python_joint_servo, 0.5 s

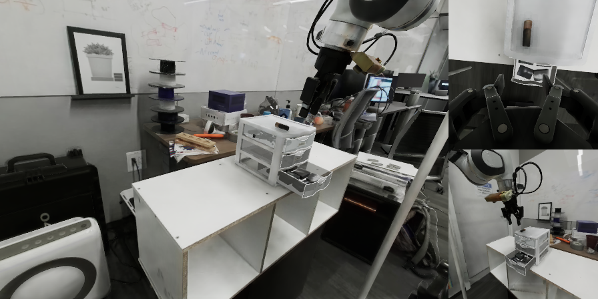R joints -11 1 8 -123 1 135 -12, 588 -30 242, 20 2 -98, 12 -99 0, 62. Camera 272 529 359, 71 -60 -38, -62 -78 8
arm.servo_j([-0.191, 0.011, 0.133, -2.148, 0.026, 2.358, -0.210])
arm.gripper.move(0.062)

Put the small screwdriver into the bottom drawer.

arm.servo_j([-0.167, 0.276, 0.124, -1.849, -0.025, 2.279, -0.171])
